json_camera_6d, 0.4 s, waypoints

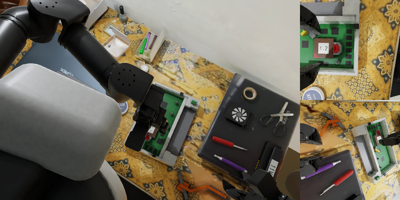R 244 245 839, -39 -13 91, 73 -65 22, 23. L 2 93 953, -1 36 93, -91 -39 14, 64. Camera 977, 0 -32 -95
{"right": {"position": [0.244, 0.245, 0.839], "rotation": [-0.565, -0.747, -0.350, 0.726, -0.652, 0.219], "gripper": 0.023}, "left": {"position": [0.002, 0.093, 0.953], "rotation": [-0.414, 0.848, -0.330, -0.910, -0.390, 0.137], "gripper": 0.064}}

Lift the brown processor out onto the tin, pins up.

{"right": {"position": [0.244, 0.245, 0.839], "rotation": [-0.565, -0.747, -0.351, 0.727, -0.652, 0.218], "gripper": 0.024}, "left": {"position": [0.003, 0.101, 0.967], "rotation": [-0.416, 0.847, -0.331, -0.909, -0.391, 0.142], "gripper": 0.064}}
